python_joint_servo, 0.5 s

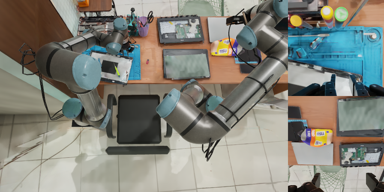R joints 44 -127 110 -95 -70 -42, 374 -464 442, 50 -2 -87, 0 100 -3, 87. L joints -107 -104 -118 -49 90 -197, 434 129 64, 0 0 -100, 0 -100 0, 29. Camera -208 4 1136, 29 0 -96, -1 -100 0
right.servo_j([0.771, -2.218, 1.912, -1.665, -1.225, -0.731])
right.gripper.move(0.087)
left.servo_j([-1.869, -1.809, -2.053, -0.851, 1.573, -3.437])
left.gripper.move(0.029)

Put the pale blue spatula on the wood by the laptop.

left.servo_j([-1.439, -1.583, -2.332, -0.797, 1.573, -3.373])
left.gripper.move(0.030)
